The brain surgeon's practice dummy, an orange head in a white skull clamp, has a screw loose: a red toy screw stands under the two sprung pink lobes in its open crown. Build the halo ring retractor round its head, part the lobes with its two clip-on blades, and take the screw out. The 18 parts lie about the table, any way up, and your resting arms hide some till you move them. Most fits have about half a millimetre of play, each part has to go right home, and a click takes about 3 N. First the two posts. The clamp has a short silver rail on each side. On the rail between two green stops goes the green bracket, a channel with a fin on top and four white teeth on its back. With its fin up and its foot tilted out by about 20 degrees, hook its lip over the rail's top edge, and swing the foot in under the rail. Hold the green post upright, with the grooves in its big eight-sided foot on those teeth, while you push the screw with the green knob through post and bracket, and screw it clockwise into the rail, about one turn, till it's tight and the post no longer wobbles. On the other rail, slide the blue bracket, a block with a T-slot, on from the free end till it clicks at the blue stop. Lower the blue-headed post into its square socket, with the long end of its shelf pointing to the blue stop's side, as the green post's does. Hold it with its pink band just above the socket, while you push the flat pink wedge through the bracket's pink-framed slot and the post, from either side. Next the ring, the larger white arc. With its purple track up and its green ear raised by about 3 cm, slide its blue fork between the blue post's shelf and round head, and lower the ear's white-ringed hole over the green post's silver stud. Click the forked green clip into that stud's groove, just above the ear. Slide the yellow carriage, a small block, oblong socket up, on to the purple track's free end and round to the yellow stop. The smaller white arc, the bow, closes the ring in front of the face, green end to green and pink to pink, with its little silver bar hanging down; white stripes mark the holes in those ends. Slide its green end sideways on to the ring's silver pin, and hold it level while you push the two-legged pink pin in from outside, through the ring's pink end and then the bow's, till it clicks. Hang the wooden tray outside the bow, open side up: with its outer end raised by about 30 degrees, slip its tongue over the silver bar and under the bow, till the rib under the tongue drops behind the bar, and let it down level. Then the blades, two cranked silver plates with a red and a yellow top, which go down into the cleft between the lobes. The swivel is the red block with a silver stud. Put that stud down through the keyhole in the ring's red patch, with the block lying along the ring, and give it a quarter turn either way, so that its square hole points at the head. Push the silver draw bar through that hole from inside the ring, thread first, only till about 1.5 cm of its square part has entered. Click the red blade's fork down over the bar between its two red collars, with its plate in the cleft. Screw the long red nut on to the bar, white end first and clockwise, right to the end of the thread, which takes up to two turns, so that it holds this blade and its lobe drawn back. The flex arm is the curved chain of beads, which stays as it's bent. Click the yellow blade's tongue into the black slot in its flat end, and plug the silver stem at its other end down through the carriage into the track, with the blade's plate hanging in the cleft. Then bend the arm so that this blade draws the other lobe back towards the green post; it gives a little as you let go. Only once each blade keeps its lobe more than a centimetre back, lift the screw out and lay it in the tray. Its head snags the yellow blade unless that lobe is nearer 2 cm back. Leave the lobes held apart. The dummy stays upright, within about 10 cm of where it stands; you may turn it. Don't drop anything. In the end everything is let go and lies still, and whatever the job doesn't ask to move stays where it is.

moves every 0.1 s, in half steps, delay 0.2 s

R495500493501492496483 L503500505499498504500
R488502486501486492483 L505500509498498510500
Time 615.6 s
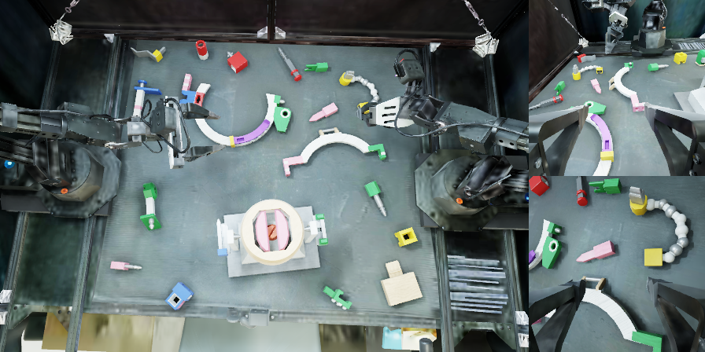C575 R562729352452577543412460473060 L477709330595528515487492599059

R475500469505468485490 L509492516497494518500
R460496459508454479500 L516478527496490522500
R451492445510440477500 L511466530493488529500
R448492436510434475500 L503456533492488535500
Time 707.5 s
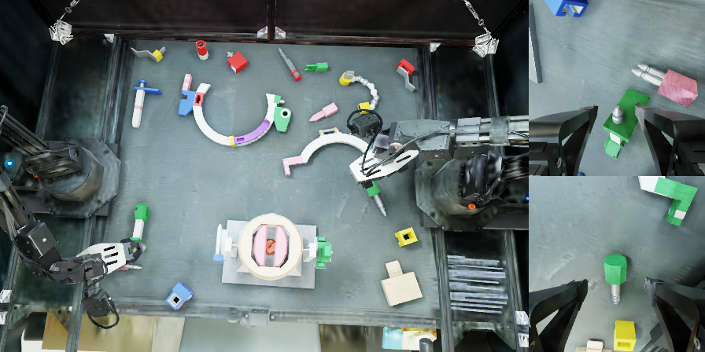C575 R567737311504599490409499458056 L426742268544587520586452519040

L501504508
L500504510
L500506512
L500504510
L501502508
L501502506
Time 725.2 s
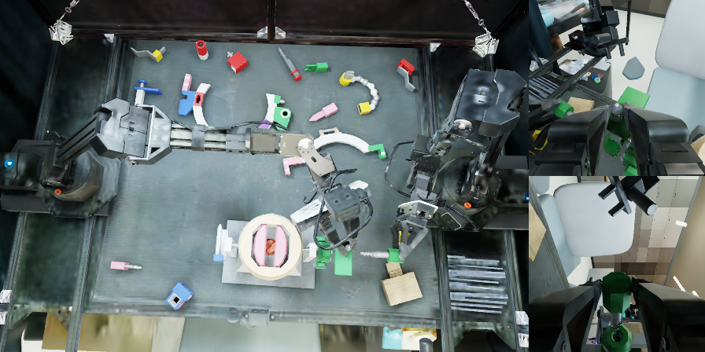C575 R572721264468501405501600501028 L540697263541545420588502547012

L496516501
L496516501
L496516501
L496516501
L496516501
L496516501
L496512501
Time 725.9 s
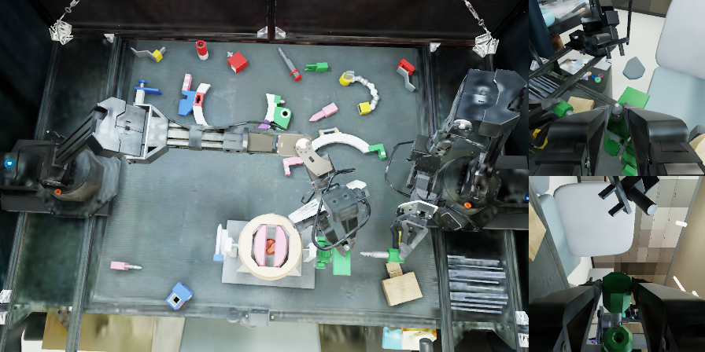C575 R572721264468501405501600501028 L540697263541545421588502547012

L498508502
L500504500
hold
hold
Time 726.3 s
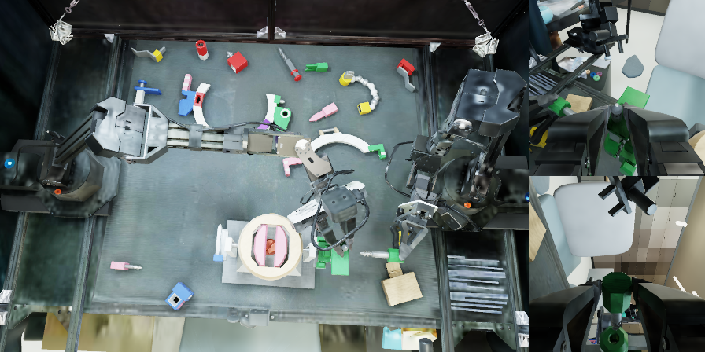C575 R572721264468501405501600501028 L540698263541545421588503547012

R492506501
R484512499
R480514501500500498490
R480512499
R480508499
R482506499
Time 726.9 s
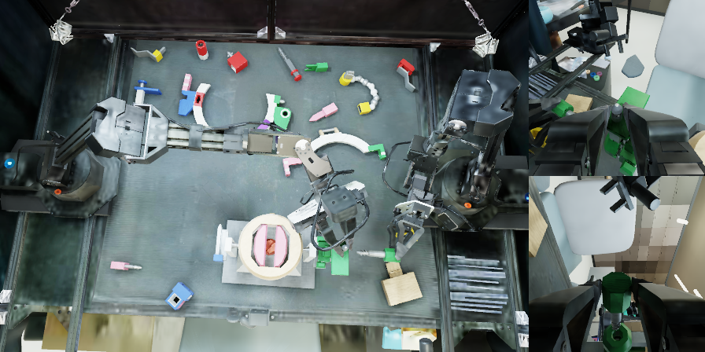C575 R569722264467502406502600501028 L540698263541546421588503547012

R482504499
R482504499
R482502499
R488502498
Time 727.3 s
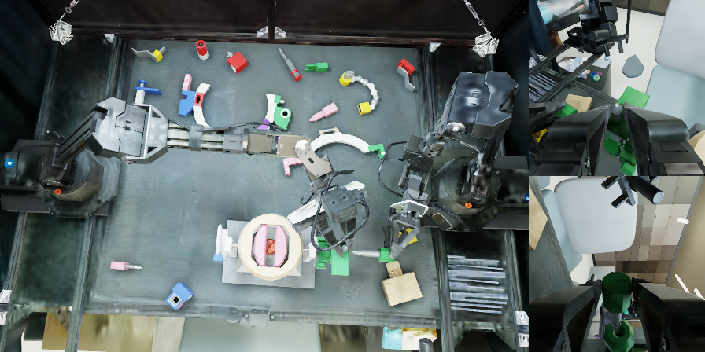C575 R567722264467502406502600501028 L540698263541546421588503547012

R492502499
R494500499
R496500497
R496502497
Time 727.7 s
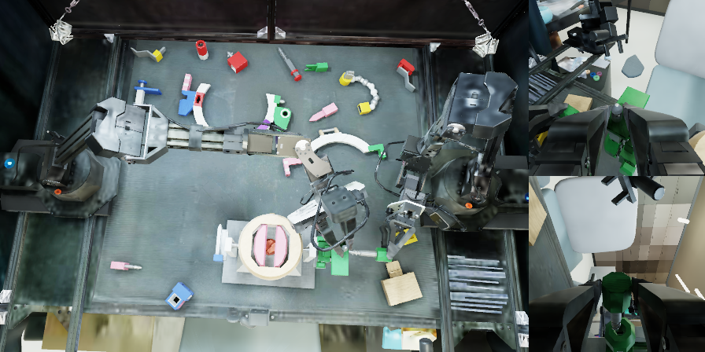C575 R566723264467502406503600501028 L540698263541546421588503547012

R496502497
R496500497
R496500497
R496500497
R496502497
R496502497
R496502497
R496500497
R496500497
R498500498
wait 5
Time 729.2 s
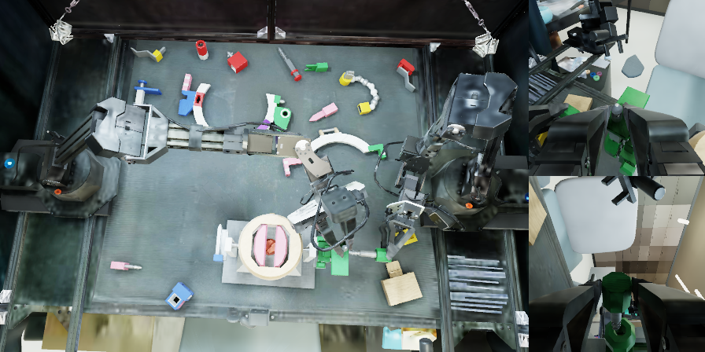C575 R566723264467502405502600501028 L540698263541546421588503547012

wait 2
R496500501
R492500501
R487500502
R488500500
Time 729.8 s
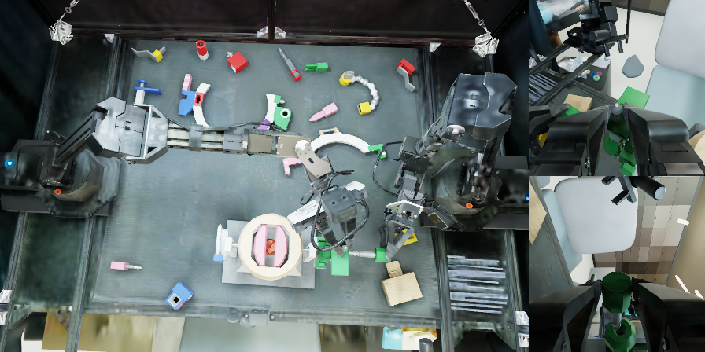C575 R565723264468502405502600501028 L540698263541546421588503547012

R487500502502502500490
R486500502
R484500501
R482498501
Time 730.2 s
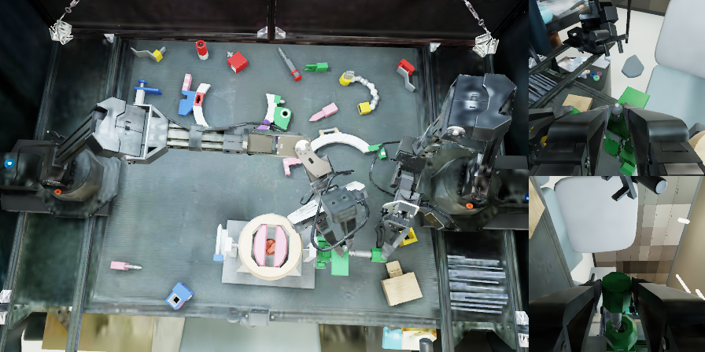C575 R563723264467502405503600501028 L540698263541546421588503547012

R486496502
R481498505
R477498506
R500500500500500500490
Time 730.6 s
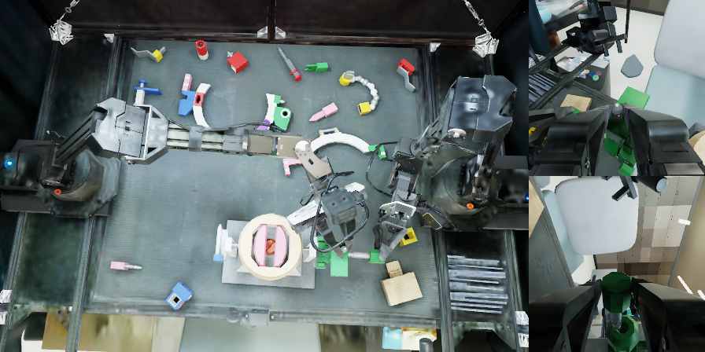C575 R562723263469502405505600501028 L539699263540546421589503546012

R500500500
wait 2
R506498503
R511498504502504502490
R515498505
R519496505
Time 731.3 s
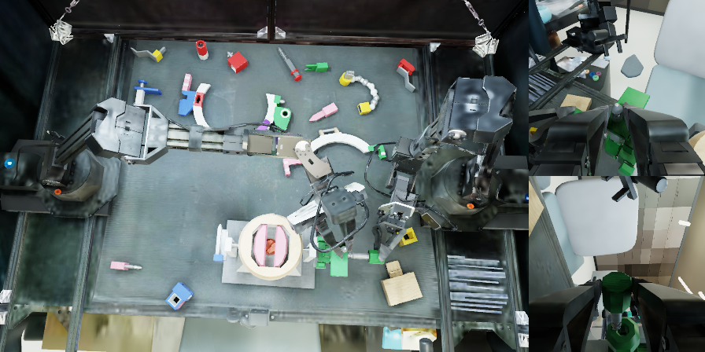C575 R562723263470502405505600501027 L539698263540546421588503547012

R519496505501504504490
R521496506501504504490
R517496505
R511496504
